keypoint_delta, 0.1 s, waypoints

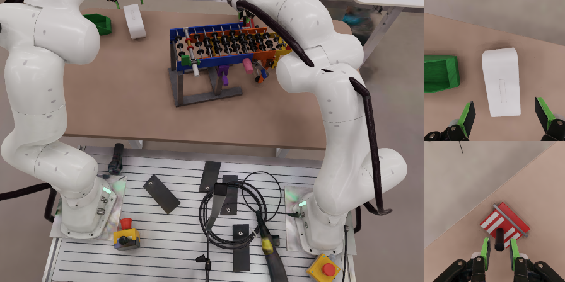R 143 958 969, 7 100 4, 75 -3 -66, 29. L -305 896 963, 0 100 0, 96 0 28, 84. Camera 1010, 1 92 40, 100 -1 0

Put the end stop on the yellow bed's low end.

R500512500503500497497500503 L499499499496501499504501503
